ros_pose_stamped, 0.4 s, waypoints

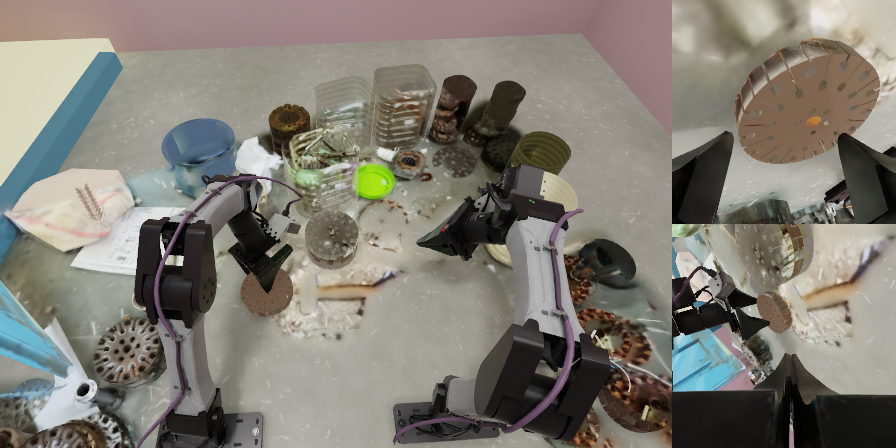R 299 -207 211, 49 52 -70, -46 -52 -71, 0. L 321 153 43, -21 -26 -94, -72 -61 33, 86. Camera -85 -5 837, 57 -3 -82, -6 -100 0
right_pose: {position: {x: 0.2994, y: -0.2071, z: 0.2110}, orientation: {x: -0.860, y: 0.332, z: -0.150, w: 0.357}}
right_gripper: {position: 0.0000}
left_pose: {position: {x: 0.3210, y: 0.1528, z: 0.0426}, orientation: {x: 0.897, y: -0.408, z: -0.042, w: 0.164}}
left_gripper: {position: 0.0862}

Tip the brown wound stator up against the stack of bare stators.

left_pose: {position: {x: 0.3235, y: 0.1517, z: 0.0402}, orientation: {x: 0.897, y: -0.408, z: -0.036, w: 0.163}}
left_gripper: {position: 0.0866}
